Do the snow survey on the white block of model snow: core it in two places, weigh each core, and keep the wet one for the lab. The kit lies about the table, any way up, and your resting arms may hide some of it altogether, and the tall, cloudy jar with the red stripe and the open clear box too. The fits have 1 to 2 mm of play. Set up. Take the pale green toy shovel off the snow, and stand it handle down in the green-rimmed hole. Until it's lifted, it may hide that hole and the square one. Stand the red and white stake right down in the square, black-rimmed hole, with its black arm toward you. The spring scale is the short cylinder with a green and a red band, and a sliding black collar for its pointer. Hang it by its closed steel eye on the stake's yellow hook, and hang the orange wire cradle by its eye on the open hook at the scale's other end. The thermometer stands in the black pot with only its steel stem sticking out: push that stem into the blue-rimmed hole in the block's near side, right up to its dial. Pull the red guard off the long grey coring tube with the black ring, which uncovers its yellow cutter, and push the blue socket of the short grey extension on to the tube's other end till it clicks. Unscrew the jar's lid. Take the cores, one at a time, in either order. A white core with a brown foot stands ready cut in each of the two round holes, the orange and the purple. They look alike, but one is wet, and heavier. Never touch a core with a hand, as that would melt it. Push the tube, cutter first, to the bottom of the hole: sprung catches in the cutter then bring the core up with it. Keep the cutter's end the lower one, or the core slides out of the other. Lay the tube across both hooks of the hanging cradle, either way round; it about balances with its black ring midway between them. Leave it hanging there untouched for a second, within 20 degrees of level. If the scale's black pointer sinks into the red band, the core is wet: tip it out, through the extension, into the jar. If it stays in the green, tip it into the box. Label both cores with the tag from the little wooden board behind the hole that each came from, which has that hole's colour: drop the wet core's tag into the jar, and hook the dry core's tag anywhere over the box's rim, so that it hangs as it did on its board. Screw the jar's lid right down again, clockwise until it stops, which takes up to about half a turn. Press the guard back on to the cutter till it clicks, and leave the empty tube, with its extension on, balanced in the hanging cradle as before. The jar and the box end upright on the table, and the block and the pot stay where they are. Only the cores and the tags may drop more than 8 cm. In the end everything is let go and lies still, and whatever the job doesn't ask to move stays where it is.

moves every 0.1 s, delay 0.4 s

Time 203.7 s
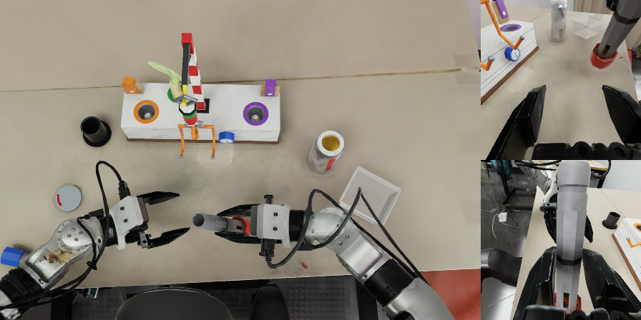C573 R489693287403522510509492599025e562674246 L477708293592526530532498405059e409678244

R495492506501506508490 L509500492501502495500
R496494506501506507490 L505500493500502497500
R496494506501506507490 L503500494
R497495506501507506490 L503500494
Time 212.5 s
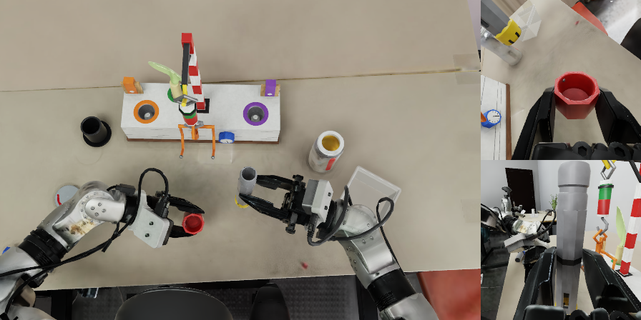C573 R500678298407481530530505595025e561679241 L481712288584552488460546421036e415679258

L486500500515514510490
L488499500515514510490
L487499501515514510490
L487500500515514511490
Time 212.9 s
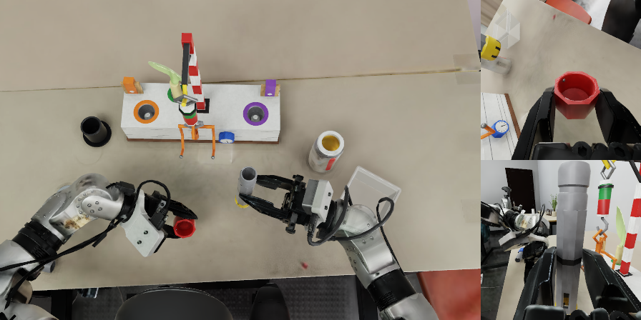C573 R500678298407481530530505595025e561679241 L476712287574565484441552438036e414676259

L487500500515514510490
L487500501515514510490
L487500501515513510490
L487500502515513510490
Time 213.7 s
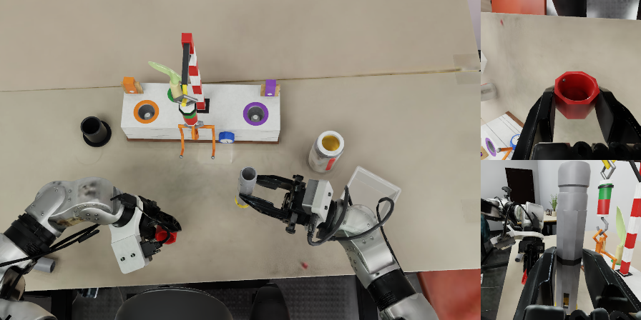C573 R500678298407481530530505595025e561679241 L469714285551585485415548480036e414672261

L488502502515514510490
L487503502515513510490
L486504502515513510490
L487504501515514510490
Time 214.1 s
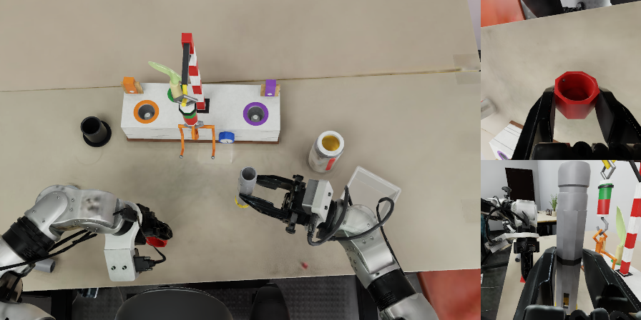C573 R500678298407481530530505595025e561679241 L464715283538592492408538504036e413671260

L488505501515514510490
L488505501515514510490
L488508501515513510490
L488510502515513510490
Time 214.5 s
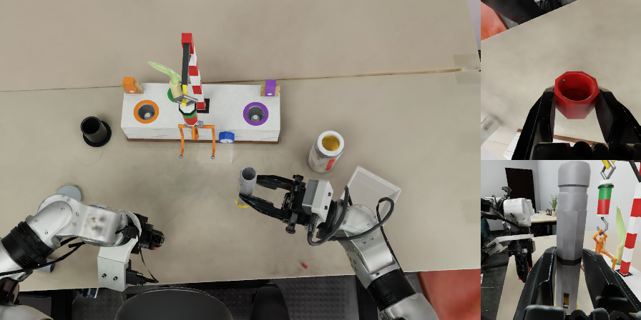C573 R500678298407481530530505595025e561679241 L460717283526597503407524526036e412670259

L492507503510508506490
L495506504506503503490
L498507504
L499509503
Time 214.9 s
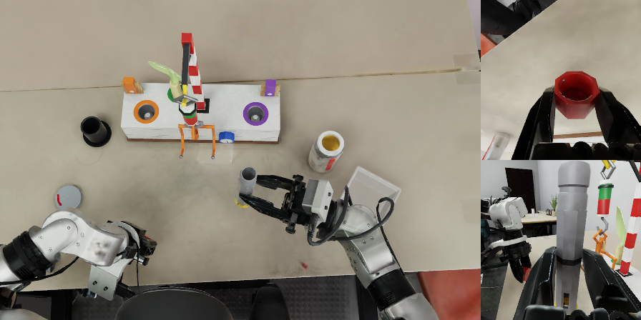C573 R500678298407481530530505595025e561679241 L456719281516598515411507546036e411671257

L500509503
L498506503
L498506503
L499507503
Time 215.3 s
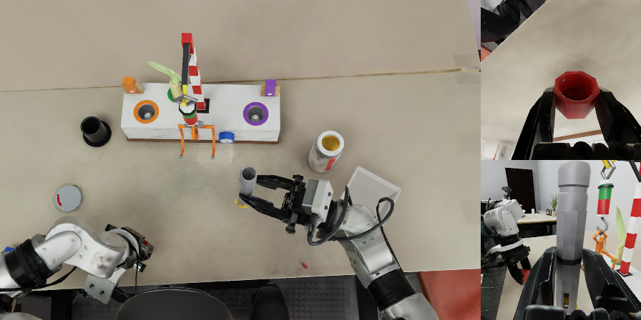C573 R500678298407481530530505595025e561679241 L455722282513597521414500551036e411673255

L499509503
L499506503
L498503502
L499501502
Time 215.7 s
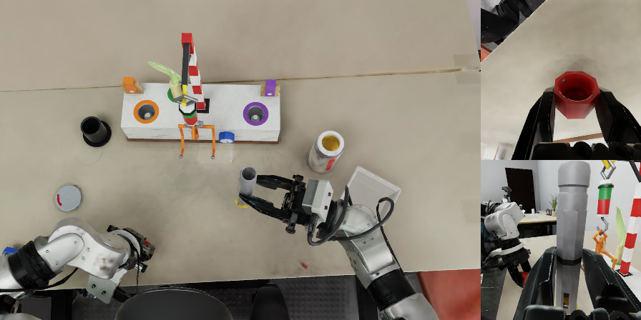C573 R500678298407481530530505595025e561679241 L455724282513597522414500551036e411675255

hold
hold
hold
hold
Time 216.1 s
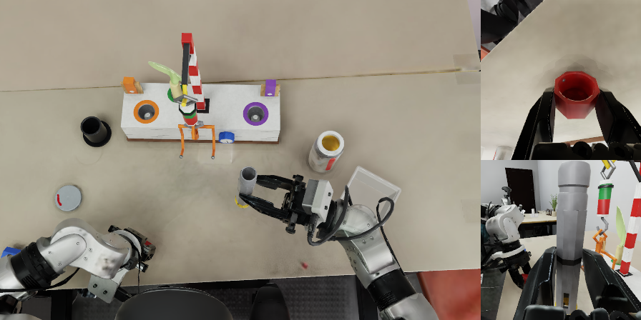C573 R500678298407481530530505595025e561679241 L455726282513597522414500551036e411676254

hold
hold
hold
hold
L500499500500500500518
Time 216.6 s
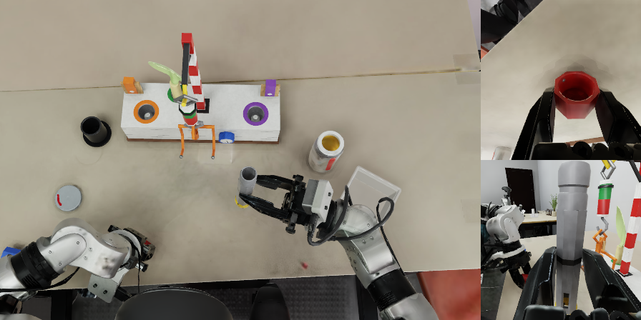C573 R500678298407481530530505595025e561679241 L455726282512597522414500551036e412676254

L500500499500500500518
L500500499500500500516
hold
hold
hold
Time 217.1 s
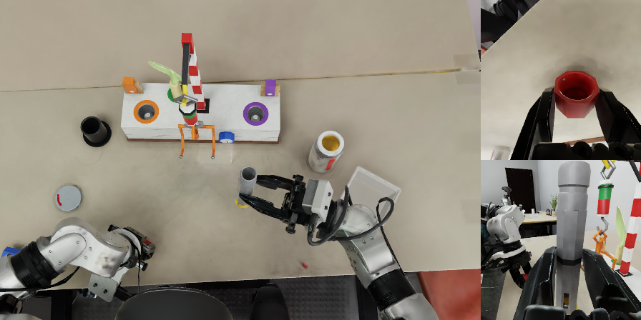C573 R500678298407481530530505595025e561679241 L455726282512597522413500550044e412676254

hold
hold
hold
hold
hold
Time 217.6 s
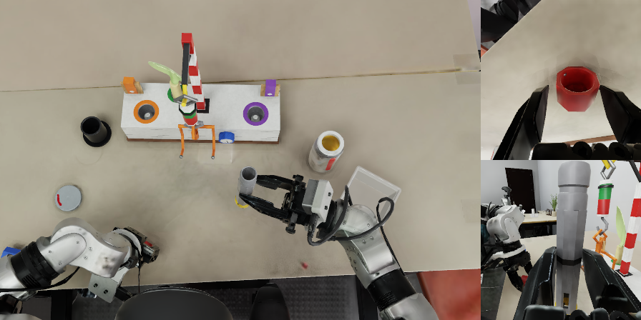C573 R500678298407481530530505595025e561679241 L455726282513597522413500550053e411675254

L498486497
L496472494
L491464492498495499500
L488466492496490497500
L483472494494484496500
L482476497494481495500
L480481499493478495500
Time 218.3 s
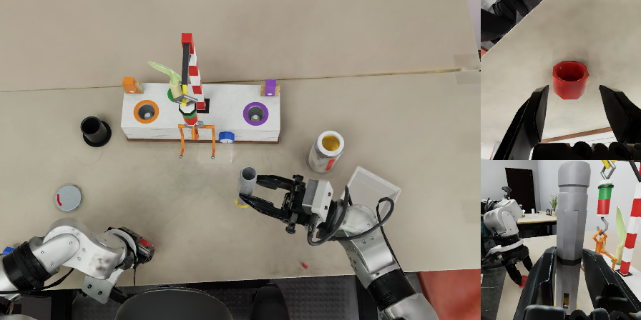C573 R500678298407481530530505595025e561679241 L452719281511597523413498549053e409670253

L479483500494477495500
L478485501494477495500
L477486501494477495500
L478488503495477495500
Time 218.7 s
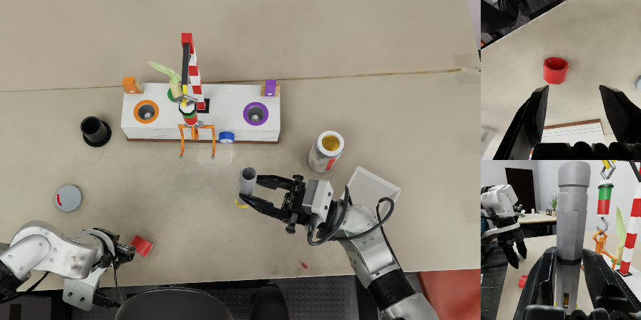C573 R500678298407481530530505595025e561679241 L446711279509598519406502533053e406660248

L477489502495476495500
L476492502495476495500
L475494502494476495500
L475496502494476495500
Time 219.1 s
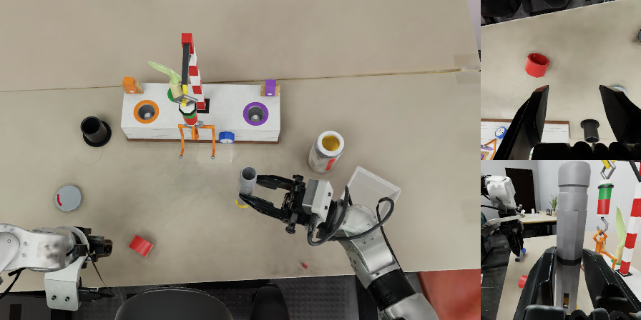C573 R500678298407481530530505595025e561679241 L436706279507599513400507503053e406649241

L474497501494476496500
L473499501494476497500
L473500501494476497500
L472502501494476497500
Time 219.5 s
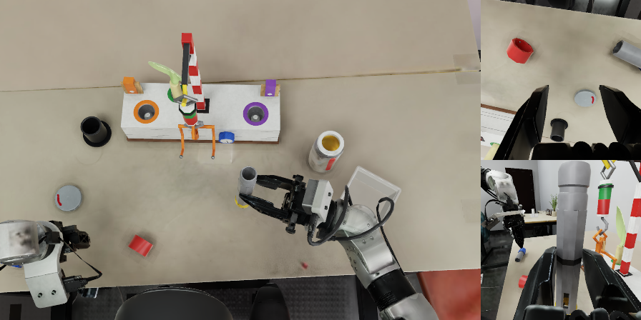C573 R500678298407481530530505595025e561679241 L428704279509599509403510479053e407643238

L472504501495475497500
L472506501495475497500
L472507501495475497500
L472509501495475497500
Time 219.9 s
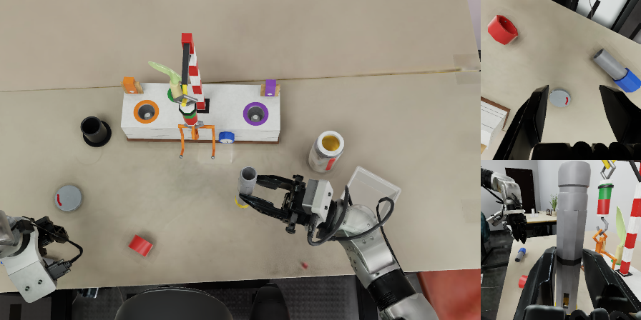C573 R500678298407481530530505595025e561679241 L420704279510599504413511453053e408642238

L470510501494475498500
L470512501494475498500
L471513501495476498500
L478508500497483499500
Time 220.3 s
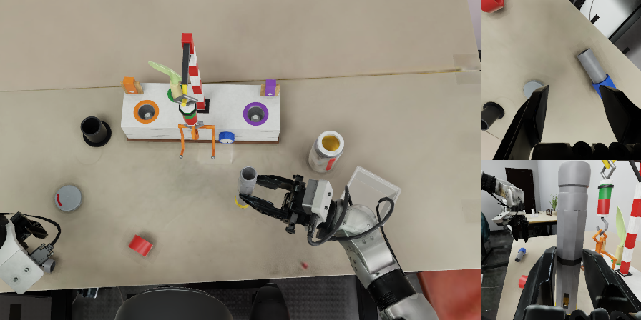C573 R500678298407481530530505595025e561679241 L411707278513599500429509430053e407645239

L480507500498485500500
L482507500498487500500
L483508501497486499500
L487504500498491500500
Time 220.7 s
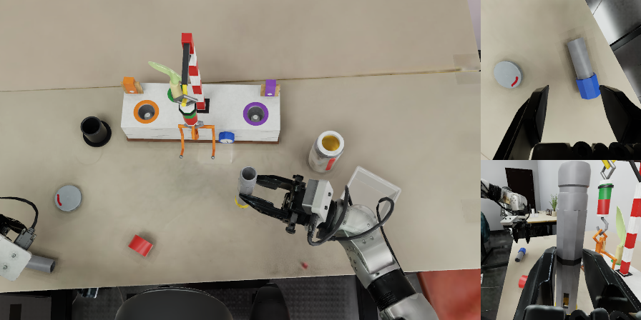C573 R500678298407481530530505595025e561679241 L402712278517598496452505413053e405653241

L489503499499492500500
L489503499499493500500
L490505500499492500500
L490505500499492500500
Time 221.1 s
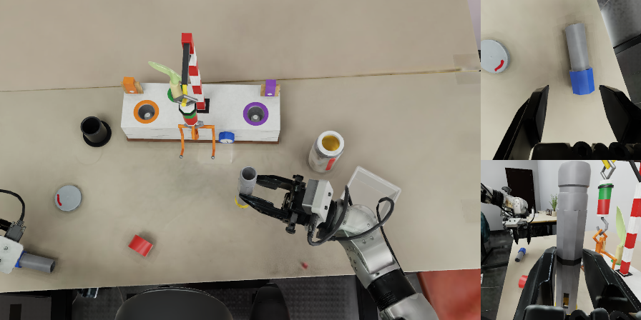C573 R500678298407481530530505595025e561679241 L398715278519598495462503408053e405657243

L489504499498492500500
L490504499498492500500
L491502498499494500500
L493500498499496501500
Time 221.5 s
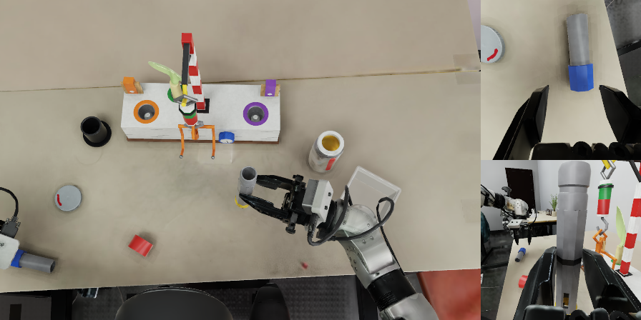C573 R500678298407481530530505595025e561679241 L396716278520598495468502405053e405660244

L496500499
L497499499
L497499499
L497499499
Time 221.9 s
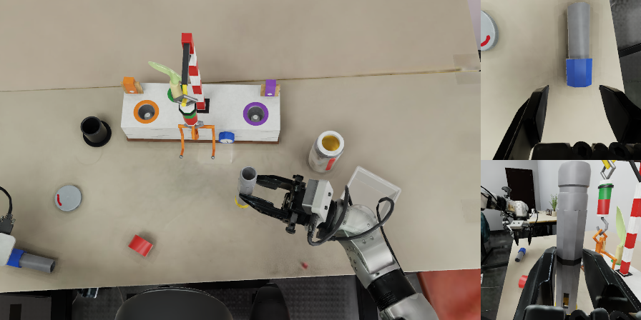C573 R500678298407481530530505595025e561679241 L394718278520598494474500403053e405662245

L497499499
L497499499
L497500499
L498499500
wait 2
L500498497502499500500
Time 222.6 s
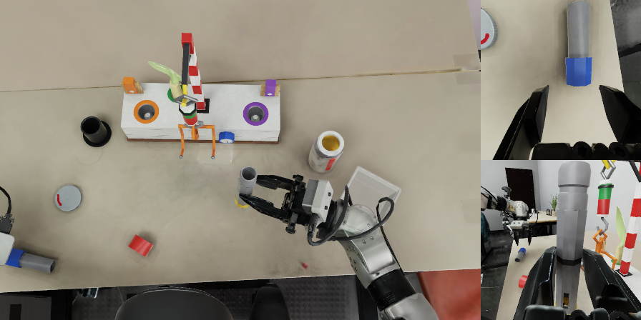C573 R500678298407481530530505595025e561679241 L393718278520598494475499403053e405662246

L502497495503499499500
L503497497503500499500
L505497500504500498500
L503497497504499499500
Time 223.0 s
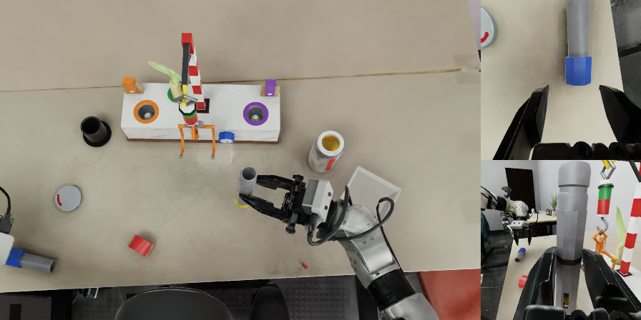C573 R500678298407481530530505595025e561679241 L393718278520598494476499403053e405661245

L502496496503499500500
L502497500
L501499502
hold
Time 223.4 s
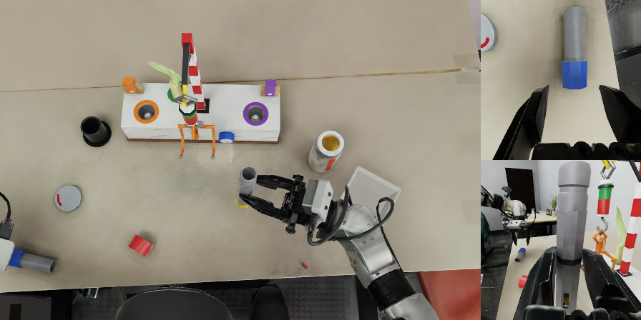C573 R500678298407481530530505595025e561679241 L394717276521598497476503403053e405659242

hold
hold
hold
hold
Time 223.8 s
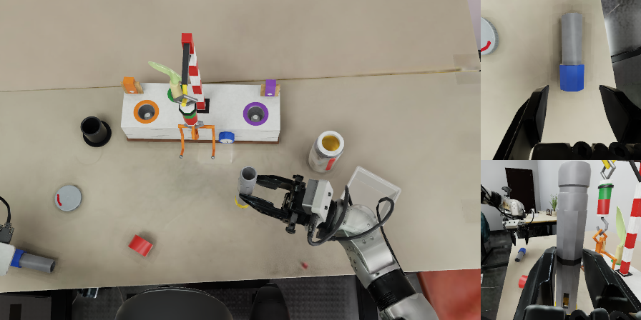C573 R500678298407481530530505595025e561679241 L395717275521598499476504403053e405656241

hold
hold
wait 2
L500508500502499500500
L500516500504498499500
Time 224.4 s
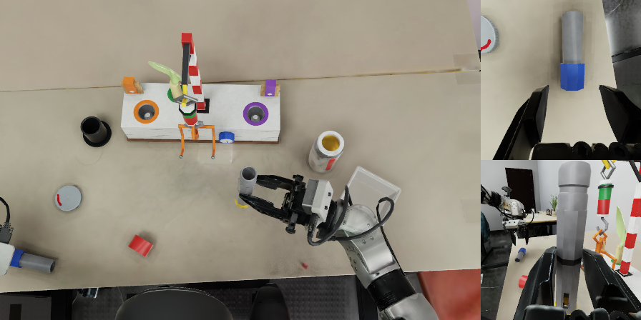C573 R500678298407481530530505595025e561679241 L395717276521598499476505403053e405657241

L501521499504499500500
L502521499503500500500
L502518499
L503516500
L503514499
L502513500
